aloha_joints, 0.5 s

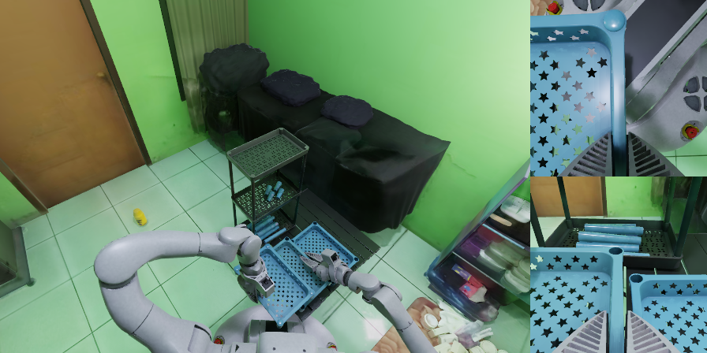R joints -68 -56 18 -144 65 -56 7, 470 -110 70, 60 59 -54, 69 -72 -2, 16. L joints -106 45 136 -143 -55 18 -60, 248 82 151, -13 -12 -98, -69 73 0, 12. Camera -125 59 1187, 70 2 -72, 5 -100 2
[-1.854, 0.791, 2.370, -2.495, -0.955, 0.307, -1.048, 0.10, -1.186, -0.984, 0.316, -2.511, 1.131, -0.977, 0.122, 0.13]

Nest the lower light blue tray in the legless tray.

[-1.854, 0.791, 2.370, -2.495, -0.955, 0.307, -1.048, 0.00, -1.168, -1.019, 0.331, -2.398, 1.094, -0.923, 0.245, 0.01]
